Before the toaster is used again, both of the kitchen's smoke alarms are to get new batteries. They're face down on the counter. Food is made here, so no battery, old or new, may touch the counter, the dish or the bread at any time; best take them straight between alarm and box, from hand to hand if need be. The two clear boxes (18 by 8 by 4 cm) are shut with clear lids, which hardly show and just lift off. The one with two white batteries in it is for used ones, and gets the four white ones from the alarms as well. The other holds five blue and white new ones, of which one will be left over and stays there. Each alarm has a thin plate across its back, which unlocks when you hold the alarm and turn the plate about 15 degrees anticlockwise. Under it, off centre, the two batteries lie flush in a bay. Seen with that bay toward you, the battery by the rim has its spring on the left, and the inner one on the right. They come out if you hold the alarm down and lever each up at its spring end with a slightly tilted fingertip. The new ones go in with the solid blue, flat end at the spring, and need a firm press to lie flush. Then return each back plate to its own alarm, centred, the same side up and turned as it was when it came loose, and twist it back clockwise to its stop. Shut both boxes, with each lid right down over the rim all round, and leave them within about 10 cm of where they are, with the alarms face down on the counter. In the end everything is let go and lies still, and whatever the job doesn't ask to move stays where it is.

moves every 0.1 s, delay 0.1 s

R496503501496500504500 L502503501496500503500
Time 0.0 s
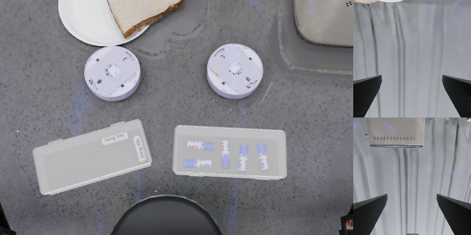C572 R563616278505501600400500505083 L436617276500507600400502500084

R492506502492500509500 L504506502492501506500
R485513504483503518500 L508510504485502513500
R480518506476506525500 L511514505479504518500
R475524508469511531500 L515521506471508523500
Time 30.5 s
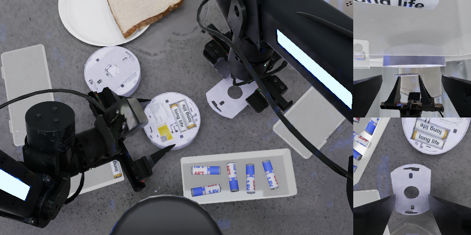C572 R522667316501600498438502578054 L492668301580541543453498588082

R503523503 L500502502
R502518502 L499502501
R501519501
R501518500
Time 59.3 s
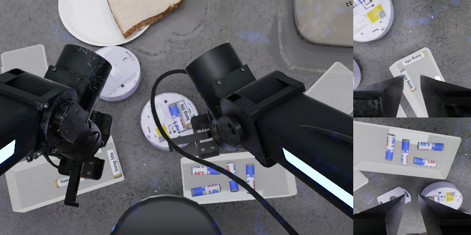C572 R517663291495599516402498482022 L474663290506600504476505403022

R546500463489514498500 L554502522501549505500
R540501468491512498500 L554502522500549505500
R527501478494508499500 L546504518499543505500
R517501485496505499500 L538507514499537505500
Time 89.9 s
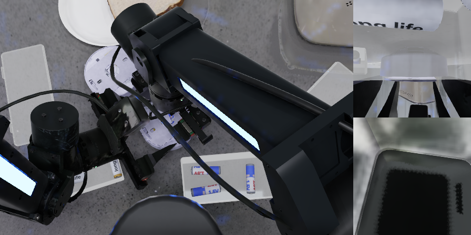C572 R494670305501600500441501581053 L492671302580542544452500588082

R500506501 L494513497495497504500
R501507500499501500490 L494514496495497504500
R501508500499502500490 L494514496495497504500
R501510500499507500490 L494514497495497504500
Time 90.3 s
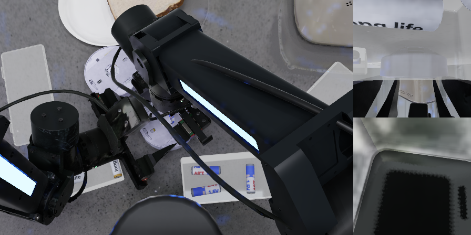C572 R494671305501600500441500581053 L492671302580542544452500588082

R501513500499512500490 L494514497495497504500
R501514499499514500490 L494513497495497504500
R501515499500515501490 L494514497495497504500
R500514499500514501490 L494514497494497504500
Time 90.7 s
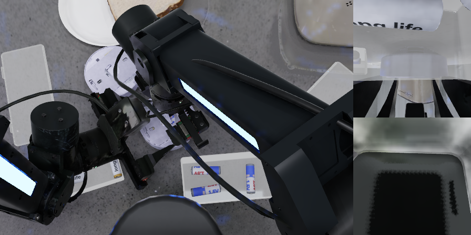C572 R494671306501600500452500588053 L493671302580542544452500588082

R500514500499513500490 L494513497494496504500
R500510499499511500490 L493514496495496504500
R500506499499509500490 L493514496495496504500
R500505499499508500490 L493514496495496504500
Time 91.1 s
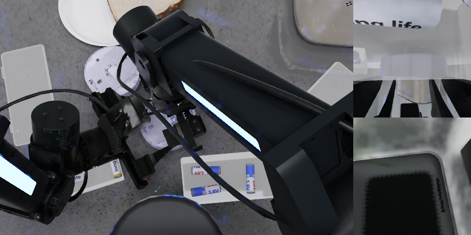C572 R495671305501600500463500593053 L493671302580542543452499588082

R500504499499507500490 L493513497495497504500
R500504499500508501490 L493513497495497504500
R500504499500509501490 L493513496495497504500
R500504499499507500514 L493513496495496504500
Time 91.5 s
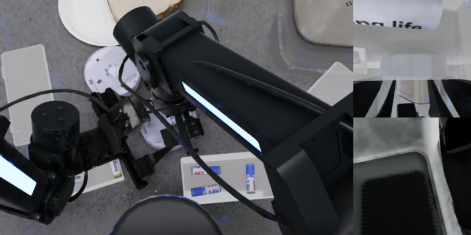C572 R495671305501600500471500596053 L493671302580542544452499588082

R500504499499504500505 L493513496494496503500
R500504499 L493513497495497504500
R500504499 L494513497495497504500
R500504499 L493513496495497504500
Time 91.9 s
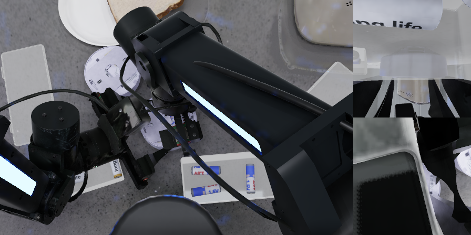C572 R495671306501600500475500597058 L493671302580542544452500588082

R500504499 L493513496495497503500
R500504499 L493513496495497503500
R500503499 L493513496495497503500
R500503499 L494513496495497504500
R500503500499500500487 L493513496495497504500
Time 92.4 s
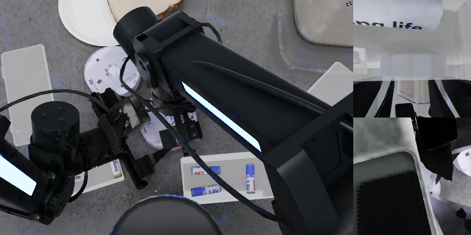C572 R495671305501600500475500597058 L493671302580542544452499588082

R500502500499500500487 L493513496494497504500
R500502499500500500492 L493513496494497504500
R500502499500500501492 L493513496495497504500
R500502500500500500492 L493513496495497503500
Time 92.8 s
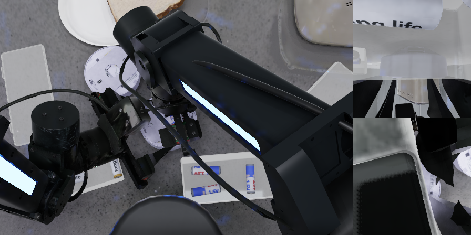C572 R495671305501600500475501597054 L493671302580542543452500588082

R500501500500502500490 L493513497495496503500
R500501499500503500490 L494513496495497503500
R500500499500506500490 L493513496495497504500
R500500499500509500490 L493513496495497504500
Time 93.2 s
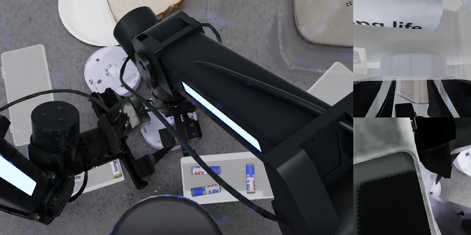C572 R495671305500600500476501597054 L493671302580542544452500588082

R500500499500510500490 L493513496495497504500
R500500499500510500490 L493513496495497504500
R500500499500507500490 L493513497495496504500
R500500500500504500490 L494513497495496504500
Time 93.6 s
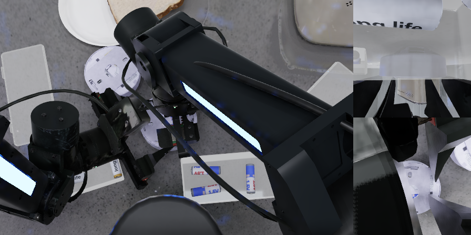C572 R495671305501600499485501599054 L493671302580542543452500588082

L494513497495497504500
L493513497495497504500
L494513497495497504500
L494513497495496504500
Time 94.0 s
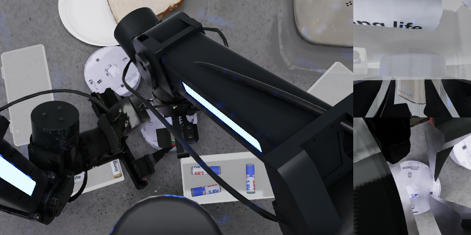C572 R495671305501600499487501599054 L493671302580542543452500588082

L493513497495496504500
L493513497495497504500
L494513497495497504500
L494513496495497504500
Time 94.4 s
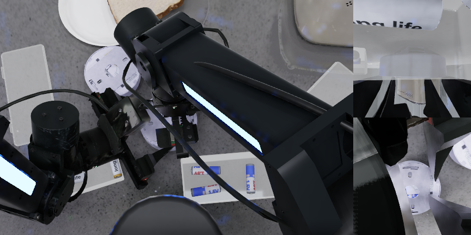C572 R495671305501600499488501599054 L493671302580542543452500588082

L493513496495496504500
L493513496495496504500
L494513497495497504500
L495506498497496502500
L495501497498496501500
L488490493500496500500
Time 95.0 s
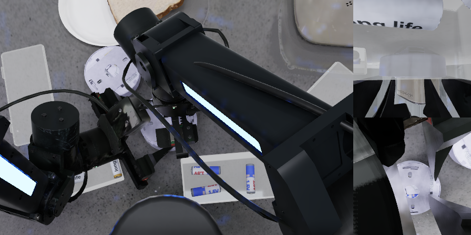C572 R495671305501600499488501599054 L492671302579542544451500587082

L483479487502497498500
L485478489503499497500
L492473498507502496500
L497472501507503497500
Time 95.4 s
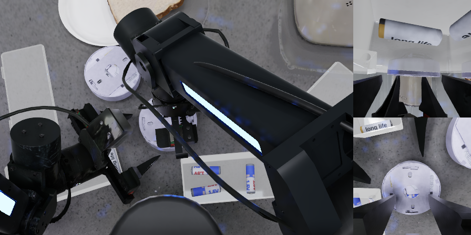C572 R495671305501600499489501599054 L485670296574547547445504583083

L500470501506504499500
R500496500 L492469495502504505500
R500492500 L481470489497504511500
R500488500 L481480490496503511500
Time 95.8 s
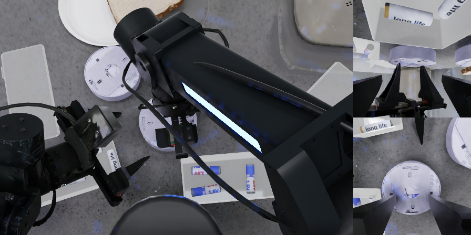C572 R495671305501600499489501599054 L480663294572552546445502584083

R500484500 L486489492497503508500
R506486502 L495491498501503503500
R511488505 L502487505506503500500
R524489513 L505485509508503498500
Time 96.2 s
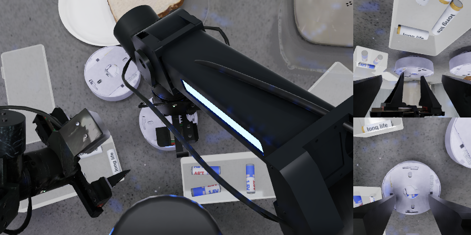C572 R496670306501600499489501599054 L474663288565565539445504584083

R534490518500499500490 L506484510508503497500
R546490524500498500490 L506485509507503497500
R553490527500496500490 L506485509507503496500
R555490528501496501490 L506487508506502497500
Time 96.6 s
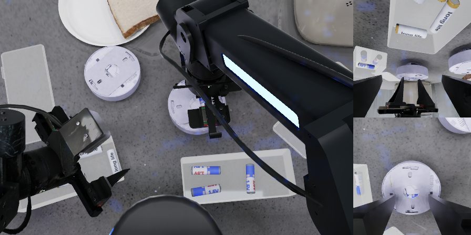C572 R507670312501600499489501599054 L474662289565565540446503584083

R555491528501496501490 L504492505504501498500
R546492524500496501490 L502496503
R539494520500496500490 L501498501
R525495512499496500490
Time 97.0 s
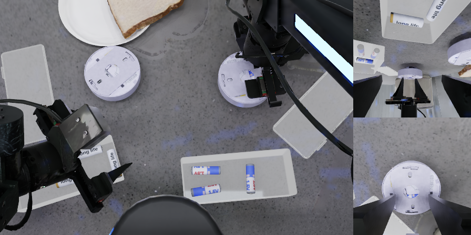C572 R530669325501600500487500599054 L475659291567561542447500585083

R516495507499497501490
R506495502
R501496500
R499498500
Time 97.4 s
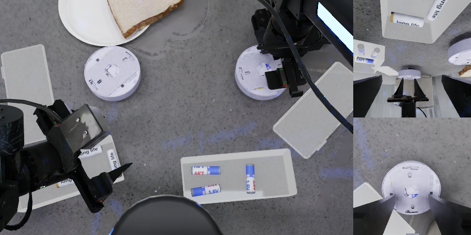C572 R536670327501600499484501599054 L475659291567561542447500585083

R499499500
R499499500
R499499500
R499499500
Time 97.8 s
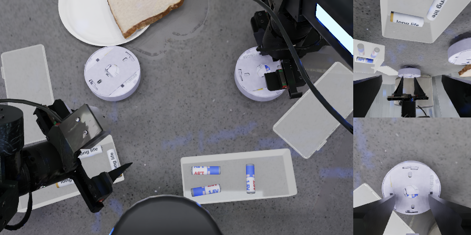C572 R536671327501600499484501599054 L475659291567561542447500585083

R499500500
R499500500500502500490
R499500500500505501490
R499500500500505501490
R499500500500503500490
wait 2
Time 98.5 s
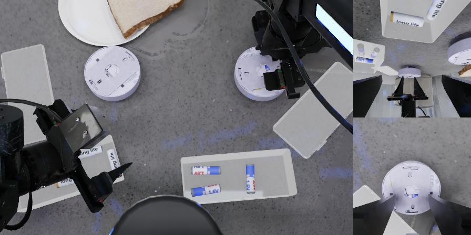C572 R536671328500600499488501599054 L475659291567561542447500585083

hold
R499500500500500500514 L500500502495497499500
R499500500500500500513 L499500504491494498500
R500499500500500500509 L498502506482486496500
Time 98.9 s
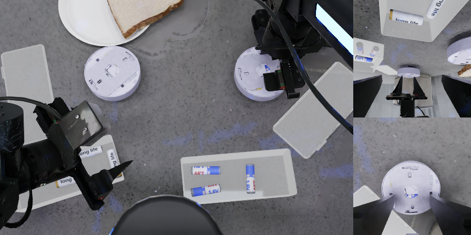C572 R536671328500600500488500599061 L475658292567561542446502584083

R500500498 L497503508474479495500
R500500498 L495504512466471494500
R500500498 L494506513462465494500
R500494498 L493507512460461495500
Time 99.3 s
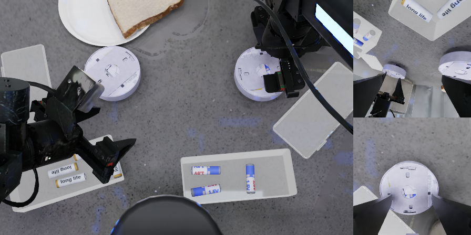C572 R536671328500600500488500599065 L476657297562568539427531561083

R500489498 L493507511461460495500
R500484499 L493507512463458496500
R500480502 L493507512464456497500
R498480498502498501500 L493506512466455498500
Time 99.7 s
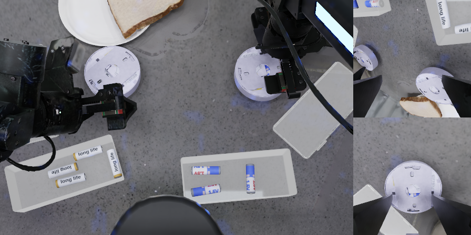C572 R536669327501600497488503599066 L476656303549581533415552500083

R497481494502496501500 L492507512468454499500
R493483482502491501500 L491507512470452501495
R490484472502486501500 L491507511471451502495
R486486461503479501500 L491507511473451503500
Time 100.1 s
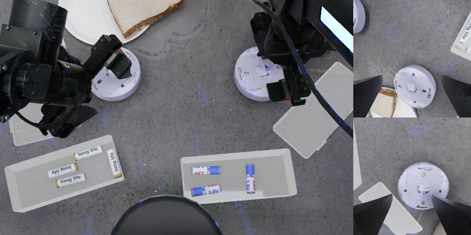C572 R535665320501600496482504598066 L476655311537590525436544437080

R484490454504475501500 L490507511474450504500
R483493450503473501500 L489507510476449506500
R483493451504473501500 L489507510478448507500
R485493459504476501500 L489511509480448509500
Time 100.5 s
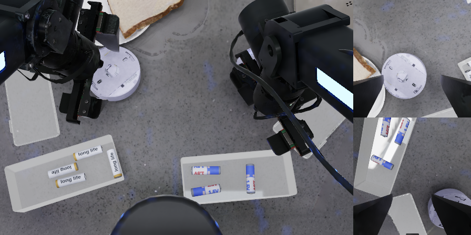C572 R529664298502600496453505588066 L475655319523596516487519403078

R487493467504480501500 L488516508482447510500
R492494480504486501500 L488524506484452511500
R495494489504490501500 L489528505487457510500
R497494499504495501500 L490526501490469509500
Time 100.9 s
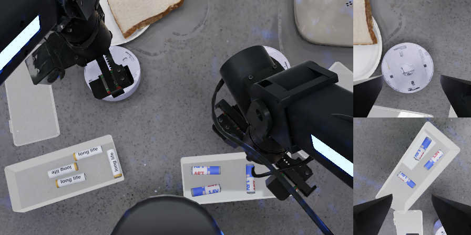C572 R526663284501600496434504575066 L473660327508599507546502411078

R498494503503497501500 L491521498493478508500
R499494505503499501500 L492513496495488506500
R499494505503499501500 L492508494496495505500
R499494505503499501500 L493506494497499504500
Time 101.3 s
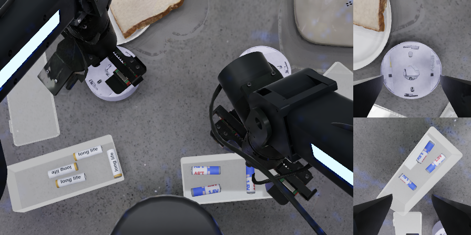C572 R525663282501600497432503573066 L472666329503600502567500425078

R499494505503499501500 L493506494497500504500
R500496504 L493506494497500504500
R500498503 L493506494497500504500
R500498502 L495505495497500503500
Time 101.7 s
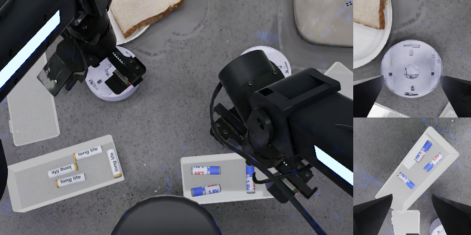C572 R525662283501600499431501573066 L471666328501600502567500426078

L497503497
L498501498
hold
hold
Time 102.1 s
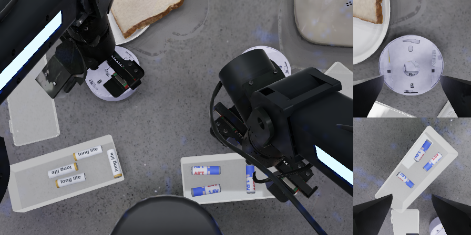C572 R525662284500600499431501573066 L470667327499600499567500426078

L500506500
L500511500
L500513501
L500511501
L500506502
L500504501
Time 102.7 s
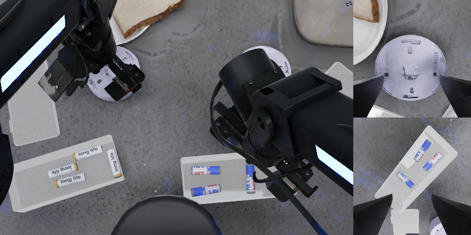C572 R525662284500600499431501573066 L470670327499600499567500426078

L500504501
L501504501
L501504501501499500467
L500504501501499500467
L501503500500500500481
